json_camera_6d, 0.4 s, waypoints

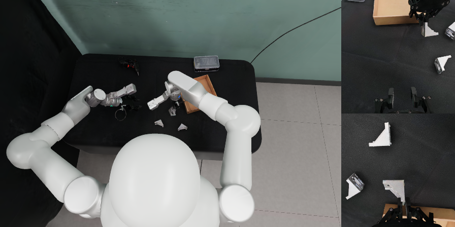R 21 -41 1159, -2 37 93, -41 -85 33, 6. L -185 -56 1148, 67 5 74, 30 89 -33, 33. Camera 1153, -1 -35 -94
{"right": {"position": [0.021, -0.041, 1.159], "rotation": [-0.912, 0.376, -0.164, -0.410, -0.851, 0.328], "gripper": 0.006}, "left": {"position": [-0.185, -0.056, 1.148], "rotation": [0.682, -0.446, -0.580, 0.300, 0.894, -0.334], "gripper": 0.033}}

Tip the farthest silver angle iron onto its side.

{"right": {"position": [0.023, -0.042, 1.160], "rotation": [-0.976, 0.075, -0.203, -0.144, -0.924, 0.353], "gripper": 0.000}, "left": {"position": [-0.185, -0.056, 1.148], "rotation": [0.682, -0.446, -0.580, 0.301, 0.894, -0.333], "gripper": 0.034}}
